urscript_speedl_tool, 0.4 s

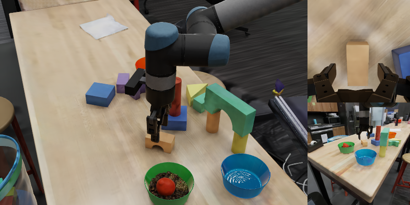R 15 665 762, 0 100 0, 34 0 94, 64. Camera 729, 0 60 80, 100 0 0

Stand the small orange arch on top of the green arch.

speedl(in_tool([-0.001, 0.000, 0.055, 0.00, 0.00, 0.00]), a=5)
rq_move(64)
